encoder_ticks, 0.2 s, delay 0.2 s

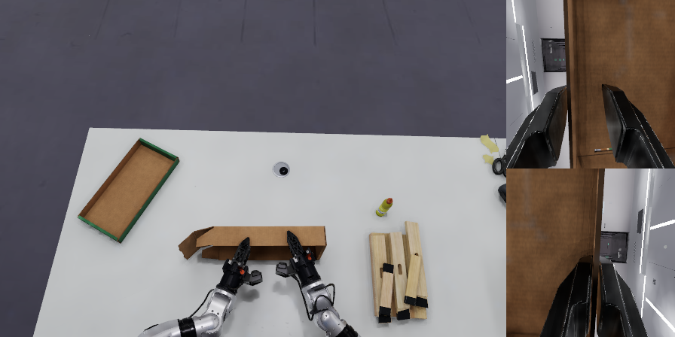R joints -5 -23 35 -22 -71 21 11, 339 -41 147, 93 38 -4, 4 0 100, 3. L joints -23 55 -69 -35 36 49 14, 319 71 136, 92 -37 -9, -10 -1 -100, 28. Camera 42 37 1137, 45 2 -89, 1 -100 -2
1988,1792,2446,1800,1242,2282,2169,3,1783,2669,1265,1651,2458,2604,2203,28

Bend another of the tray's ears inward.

1986,1795,2450,1807,1244,2284,2177,0,1854,2734,1252,1557,2506,2637,2246,28
